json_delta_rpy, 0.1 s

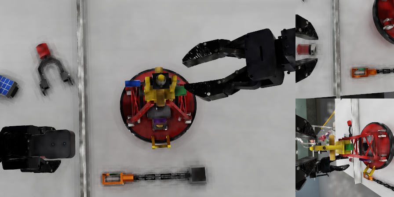R 448 -86 274, 2 88 -48, -100 4 3, 37. L 368 200 57, 8 -27 -96, -99 5 -10, 39. Camera 203 11 1071, 25 -2 -97, -8 -100 0

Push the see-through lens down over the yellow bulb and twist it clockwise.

{"left": {"position": {"x": 1.1, "y": -4.5, "z": -11.3}}}
